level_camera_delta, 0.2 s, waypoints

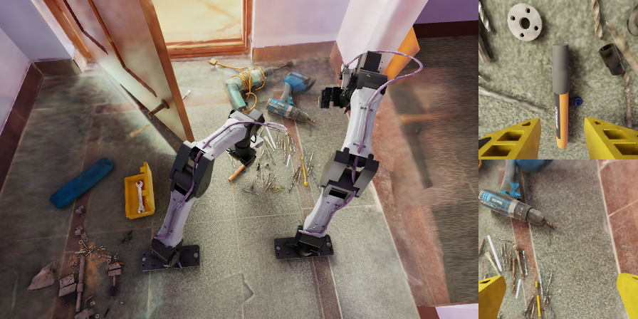R 334 702 589, 2 87 49, 100 1 -7, 94. L 2 908 477, 0 100 -4, 76 -2 -65, 35. Camera 964, -1 88 47, 100 1 0

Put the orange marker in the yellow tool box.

R500500500500500500501 L508506511504501500500
